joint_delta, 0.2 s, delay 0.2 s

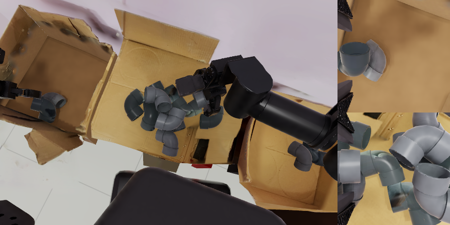R joints -59 -32 79 -102 14 43 75, 415 -56 85, -6 16 -99, 92 40 1, 81. L joints -28 63 -26 -64 44 67 -28, 373 596 32, 16 -6 -98, 4 -100 7, 82. Camera 161 28 864, 24 3 -97, 11 -99 0

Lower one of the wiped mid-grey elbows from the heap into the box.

R504503502508501495495442
